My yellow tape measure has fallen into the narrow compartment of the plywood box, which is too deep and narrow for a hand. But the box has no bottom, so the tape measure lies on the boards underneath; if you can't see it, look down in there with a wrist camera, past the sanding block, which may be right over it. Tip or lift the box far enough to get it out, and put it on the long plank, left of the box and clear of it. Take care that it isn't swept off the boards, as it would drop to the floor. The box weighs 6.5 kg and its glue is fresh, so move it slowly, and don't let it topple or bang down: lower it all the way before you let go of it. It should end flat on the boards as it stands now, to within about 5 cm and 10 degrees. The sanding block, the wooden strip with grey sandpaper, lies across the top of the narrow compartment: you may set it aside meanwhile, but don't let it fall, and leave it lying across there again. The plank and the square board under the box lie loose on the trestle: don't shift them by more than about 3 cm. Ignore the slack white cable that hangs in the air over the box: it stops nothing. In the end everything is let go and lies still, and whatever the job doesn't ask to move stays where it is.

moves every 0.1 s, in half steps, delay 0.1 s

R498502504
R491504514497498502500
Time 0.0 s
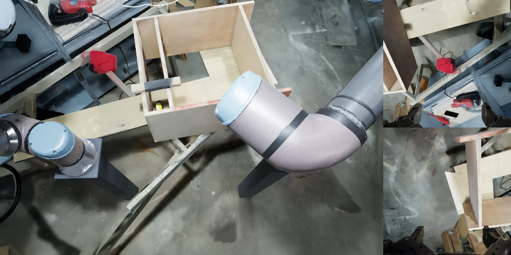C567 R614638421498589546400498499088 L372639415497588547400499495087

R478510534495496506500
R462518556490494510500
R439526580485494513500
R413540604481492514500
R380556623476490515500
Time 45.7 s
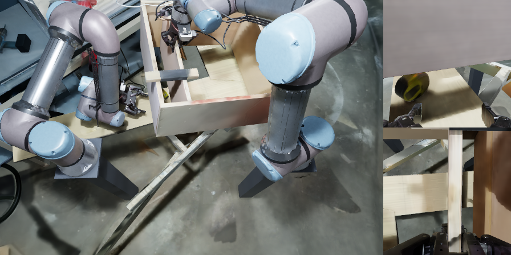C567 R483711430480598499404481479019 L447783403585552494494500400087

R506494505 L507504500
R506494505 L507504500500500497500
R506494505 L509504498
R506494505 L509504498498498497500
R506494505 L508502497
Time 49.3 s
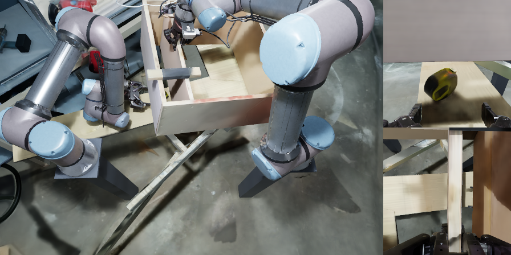C567 R486708430477597499405478479019 L450785416585550513515500401087

R515484507 L529504523499492498500
R515484507502500503490 L534504519
R515486507 L538506514
R515486507 L538506512
R512486506 L539506509
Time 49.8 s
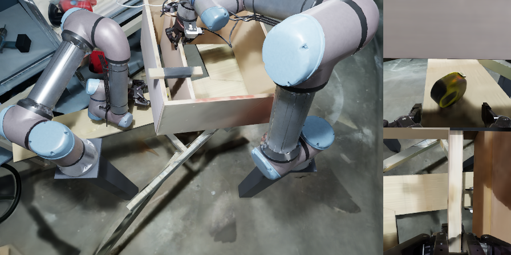C567 R487707430476597499405476479019 L455785419585550516519499402087

R512488506 L539506509
R510490507 L540504508
R509490506 L540504508
R508492507 L540504508
R508492507 L539506506
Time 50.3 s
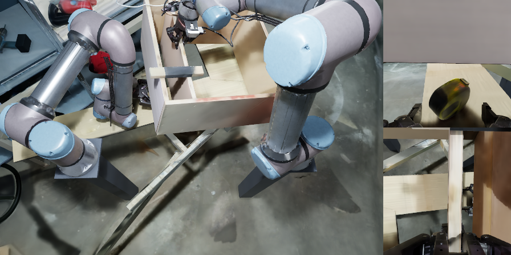C567 R488706430476597499405476479019 L461786421585550516519499402087

R506494505 L538506507
R506494505 L535506507
R506494505 L529504506
R506494505 L524502505
R506494505 L517502503
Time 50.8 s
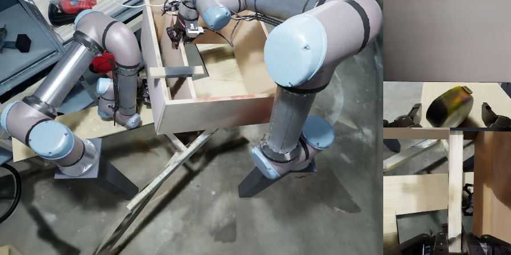C567 R488706430475597499405476479019 L466787422585550516519499402087

R506494505 L511500502
R506494505 L506500501500500500460
R506494505 L503500500500500500460
R506494505 L503500500500500500460
R506494505
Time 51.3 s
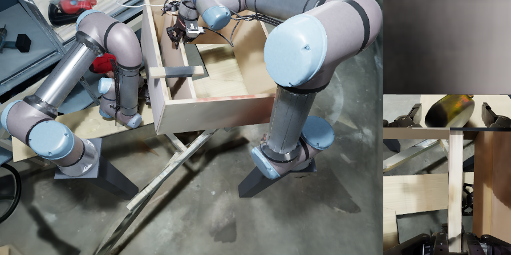C567 R488706430475597499405476479019 L467787422585550516519499402075

R506494505 L503500500500500500460
R506494505 L501500502500500500460
R506494505 L500500500500500500460
R505494506 L500500500500500500460
R505494506
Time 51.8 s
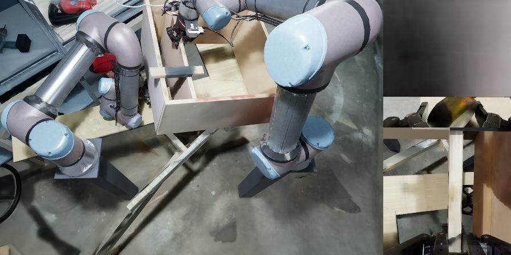C567 R488706430475597499405476479019 L467787422585550516519499402071

R505494506
R506494505
R506494505
R506494505 L494496499
R506494505 L492492499
R505494506 L482488496
R505494506 L475484496
R505494506 L469484495
R506494505 L464486494
R506494505 L461490494
R506494505 L458492494
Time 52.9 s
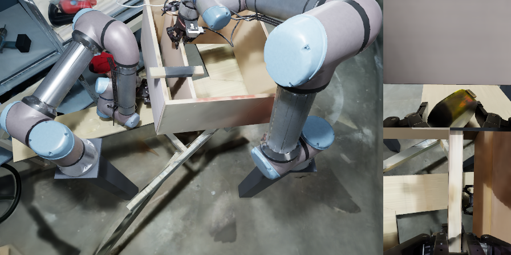C567 R488706430475597499405476479019 L463785421585550516519499402071

R506494505 L457494492
R505494506 L457494492
R505494506 L458494491
R506494505 L457494489500502500490
R506494505 L459494488
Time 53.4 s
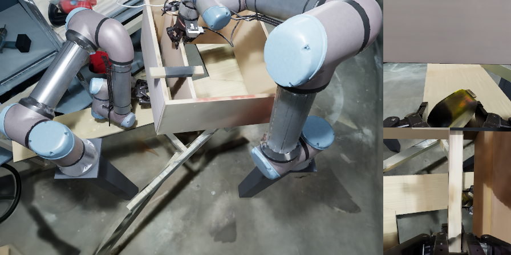C567 R488706430475597499405476479019 L457785420585550516519499402071

R506494505 L459494488500504500490
R506494505 L461494487502506499490
R505494506 L461494487502506499490
R505494506 L469496488
R505494506 L470496490
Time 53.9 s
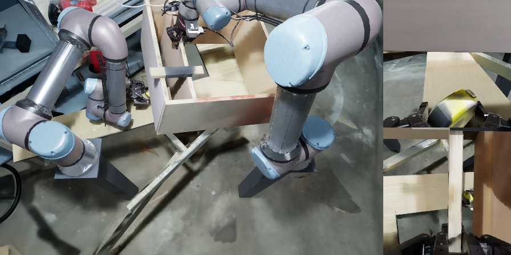C567 R488706430475597499405476479019 L451784418586550514516499401071

R506494505 L473496490500504500490
R506494505 L474496492
R506494505 L476496491500504500490
R506494505 L476496491
R505494506 L478496491500504500490
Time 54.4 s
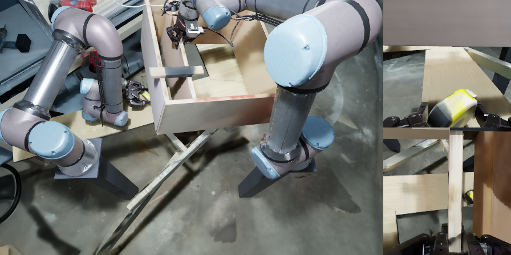C567 R488706430475597499405476479019 L447784416586550512515499401071

R505494506 L480496493
R505494506 L481496494
R506494505 L482496493502504499490
R506494505 L484496495
R506494505 L485496493
